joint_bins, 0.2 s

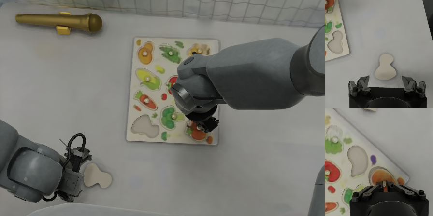R joints 37 78 -118 91 -150 16 35, 408 -98 22, 0 -6 -100, -68 -73 4, 10. L joints -38 -52 128 -128 -50 36 -15, 246 166 58, 17 -16 -97, -96 19 -20, 77. Camera 105 -37 1086, 31 4 -95, 12 -99 0

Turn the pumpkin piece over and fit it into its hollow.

130 128 128 125 131 121 134 0 128 128 128 128 128 128 128 217
